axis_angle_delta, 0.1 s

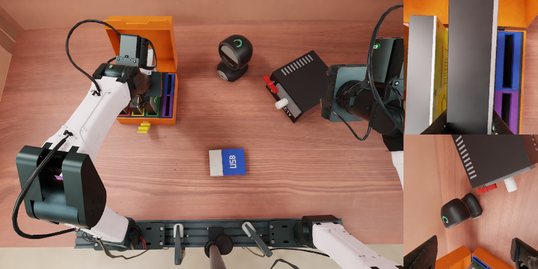R 317 -245 310, 63 1 -78, -78 -1 -63, 58. L 430 194 135, 44 0 -90, -3 -100 -1, 26. Camera 58 28 787, 31 1 -95, -1 -100 -2

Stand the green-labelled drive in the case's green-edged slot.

right position: 0.0 0.0 0.0; gripper: 5.8
left position: -0.9 0.0 0.1; rotation: -0.63 -0.25 -0.73 0.7; gripper: 0.0
